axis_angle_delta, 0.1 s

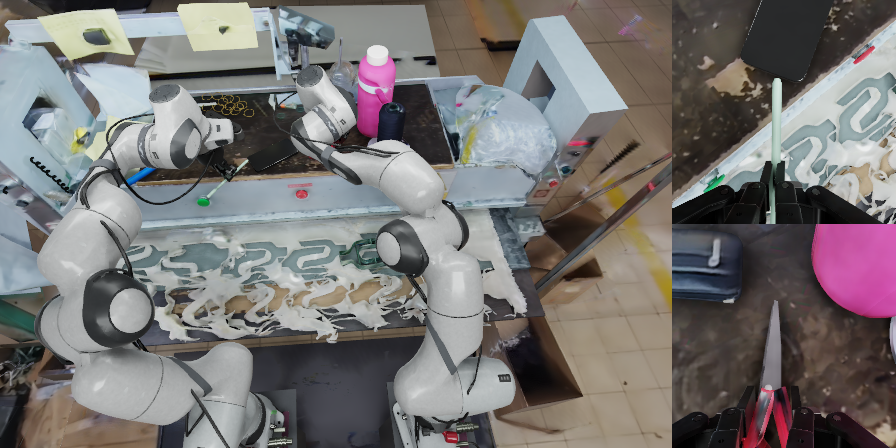R 778 -39 370, 30 -17 -94, -50 -87 0, 33. L 619 279 411, 14 -14 -98, -64 -77 2, 6. Camera -133 4 1296, 53 -3 -84, -7 -100 -1

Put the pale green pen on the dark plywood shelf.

right position: 0.0 0.0 -0.2; rotation: 0.02 -0.03 -1.00 0.5; gripper: 5.8
left position: 3.9 0.9 1.1; rotation: 0.94 0.13 0.32 1.6; gripper: 0.0
